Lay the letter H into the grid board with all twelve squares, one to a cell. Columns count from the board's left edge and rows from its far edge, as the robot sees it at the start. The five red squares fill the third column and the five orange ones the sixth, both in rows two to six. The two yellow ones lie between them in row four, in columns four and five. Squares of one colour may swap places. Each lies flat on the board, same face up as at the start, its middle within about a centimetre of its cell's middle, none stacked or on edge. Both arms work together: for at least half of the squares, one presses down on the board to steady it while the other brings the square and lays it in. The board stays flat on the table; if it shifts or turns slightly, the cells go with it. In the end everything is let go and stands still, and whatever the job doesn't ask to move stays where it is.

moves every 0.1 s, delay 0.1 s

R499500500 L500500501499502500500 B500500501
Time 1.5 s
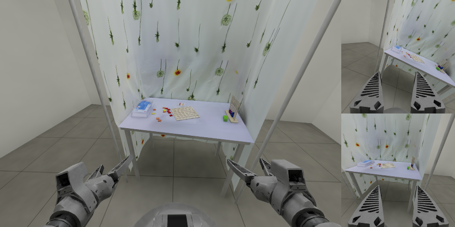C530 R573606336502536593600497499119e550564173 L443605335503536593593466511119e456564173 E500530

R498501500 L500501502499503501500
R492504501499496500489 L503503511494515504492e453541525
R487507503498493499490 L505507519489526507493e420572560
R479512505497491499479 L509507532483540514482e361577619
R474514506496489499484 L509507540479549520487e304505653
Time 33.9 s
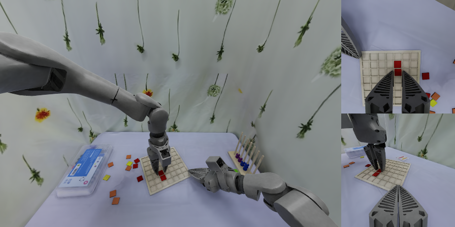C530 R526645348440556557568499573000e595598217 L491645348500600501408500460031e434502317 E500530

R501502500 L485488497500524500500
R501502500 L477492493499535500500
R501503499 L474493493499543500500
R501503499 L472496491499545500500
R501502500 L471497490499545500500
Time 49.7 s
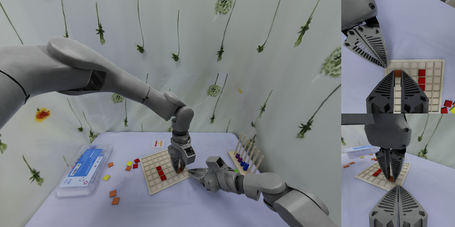C530 R526645348440556557569499573000e595598217 L514645350500600500409500459024e455505321 E500530

R501502500 L499501500500500500507
R501502500
R501503499
R501503499
R501502499 L499495500
R501502500 L497489499
R501502500 L488486495501502500500
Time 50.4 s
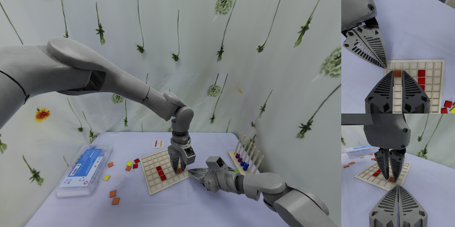C530 R526645348440556557569499573000e595598217 L514644349500600500409500459031e452503320 E500530

R501502500 L480487491501503500500
R501503499 L468491488501505500500
R501503499 L462493486500506500500
R502502499 L460495482500506500500
R501502500 L461496482500506499500
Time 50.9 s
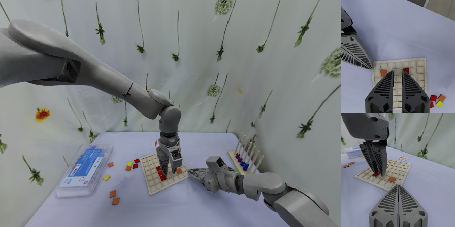C530 R526645348440556557569499573000e595598217 L500642342499600500406500466031e443497317 E500530

R501502500 L461496482500506499500
R502502500 L462496483500506499500
R501503499 L462496482501507499500
R501502499 L462496481501507499500
R501502500 L463495482500506499500
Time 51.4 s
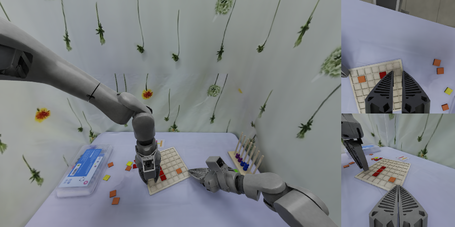C530 R526645348440556557569499573000e595598217 L479642332499600500403500477031e426492310 E500530

R502502500 L463495483500506499500
R502502500 L463495483501506499500
R501502499 L464495482501506499500
R501502500 L464496483500507499500
R502502500 L464497484500507499500
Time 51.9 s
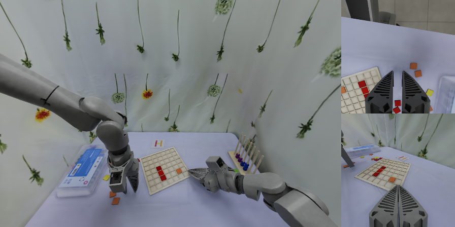C530 R526645348440556557569499573000e595598217 L458642322499600500401499489031e411490299 E500530

R502502499 L470501488501505499500e462514468
R501503499 L478504491501504499500e463522470
R501502500 L488508492
R502502500 L493508495
R502502500 L496507499e486518491
